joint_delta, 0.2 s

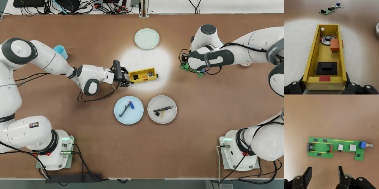R joints 36 15 -9 -132 0 149 54, 476 -284 86, 5 -2 -100, -43 -90 0, 56. L joints 16 63 -41 -135 35 209 45, 420 96 19, 16 -79 -59, -98 -19 -1, 71. Camera -91 17 1055, 35 1 -94, 0 -100 -1

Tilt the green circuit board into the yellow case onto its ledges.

R455498500498549479460499 L493506507510493498500460
